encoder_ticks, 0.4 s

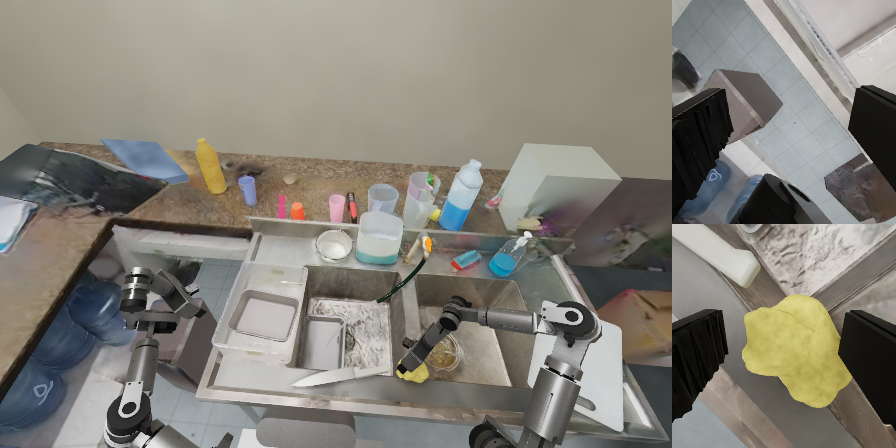R joints 51 43 -51 -107 127 45 6, 311 -281 75, -3 19 -98, 77 -62 -14, 68. L joints 5 49 -84 -114 -86 147 -37, 374 437 236, 26 -2 -97, -62 -77 -15, 72. Camera -64 -42 1123, 69 4 -73, 8 -100 2
2631,2540,1468,834,3487,2563,2119,68,2105,2609,1087,754,1068,3720,1622,72

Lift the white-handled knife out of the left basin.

2590,2832,1584,962,3516,2707,2072,62,2105,2609,1087,754,1068,3720,1622,71
